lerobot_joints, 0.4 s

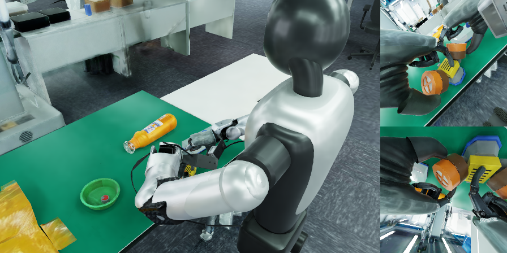R joints -42 -18 69 -61 31 -5 -19, 391 -49 71, 5 48 -88, 66 64 39, 57, tips 45 110 113, 39 158 138, 23 110 67, 1 114 69, -21 114 67. L joints -52 9 -70 -68 -45 -39 -18, 343 33 85, -24 0 -97, -67 73 17, 68, tips 68 -90 133, 74 -150 141, 47 -101 73, 25 -111 71, 5 -114 70. Camera -179 653 886, 53 -62 -58, -76 -65 0
{"right_j1.pos": -42.1, "right_j2.pos": -18.1, "right_j3.pos": 69.0, "right_j4.pos": -60.8, "right_j5.pos": 31.2, "right_j6.pos": -5.5, "right_j7.pos": -19.4, "right_grip.pos": 56, "right_thumb_x.pos": 45.0, "right_thumb_y.pos": 110.2, "right_thumb_z.pos": 112.6, "right_index_x.pos": 39.2, "right_index_y.pos": 158.2, "right_index_z.pos": 138.0, "right_middle_x.pos": 23.2, "right_middle_y.pos": 110.2, "right_middle_z.pos": 67.3, "right_ring_x.pos": 0.7, "right_ring_y.pos": 114.0, "right_ring_z.pos": 68.6, "right_little_x.pos": -20.7, "right_little_y.pos": 114.4, "right_little_z.pos": 67.3, "left_j1.pos": -51.6, "left_j2.pos": 9.4, "left_j3.pos": -70.3, "left_j4.pos": -68.4, "left_j5.pos": -44.7, "left_j6.pos": -39.3, "left_j7.pos": -18.4, "left_grip.pos": 71, "left_thumb_x.pos": 68.0, "left_thumb_y.pos": -90.4, "left_thumb_z.pos": 133.5, "left_index_x.pos": 73.9, "left_index_y.pos": -149.7, "left_index_z.pos": 141.2, "left_middle_x.pos": 46.9, "left_middle_y.pos": -101.1, "left_middle_z.pos": 72.5, "left_ring_x.pos": 25.4, "left_ring_y.pos": -110.9, "left_ring_z.pos": 71.4, "left_little_x.pos": 4.5, "left_little_y.pos": -114.3, "left_little_z.pos": 70.2}

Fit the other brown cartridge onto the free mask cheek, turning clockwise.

{"right_j1.pos": -38.8, "right_j2.pos": -19.5, "right_j3.pos": 66.5, "right_j4.pos": -71.3, "right_j5.pos": 26.9, "right_j6.pos": 3.1, "right_j7.pos": -1.0, "right_grip.pos": 51, "right_thumb_x.pos": 45.0, "right_thumb_y.pos": 110.0, "right_thumb_z.pos": 112.8, "right_index_x.pos": 39.2, "right_index_y.pos": 158.1, "right_index_z.pos": 137.9, "right_middle_x.pos": 23.2, "right_middle_y.pos": 110.2, "right_middle_z.pos": 67.3, "right_ring_x.pos": 0.7, "right_ring_y.pos": 114.0, "right_ring_z.pos": 68.6, "right_little_x.pos": -20.7, "right_little_y.pos": 114.4, "right_little_z.pos": 67.3, "left_j1.pos": -51.4, "left_j2.pos": 9.5, "left_j3.pos": -70.5, "left_j4.pos": -68.3, "left_j5.pos": -44.8, "left_j6.pos": -39.6, "left_j7.pos": -18.2, "left_grip.pos": 69, "left_thumb_x.pos": 67.8, "left_thumb_y.pos": -90.0, "left_thumb_z.pos": 133.7, "left_index_x.pos": 73.9, "left_index_y.pos": -149.8, "left_index_z.pos": 141.2, "left_middle_x.pos": 46.9, "left_middle_y.pos": -101.1, "left_middle_z.pos": 72.5, "left_ring_x.pos": 25.4, "left_ring_y.pos": -110.9, "left_ring_z.pos": 71.4, "left_little_x.pos": 4.5, "left_little_y.pos": -114.3, "left_little_z.pos": 70.2}
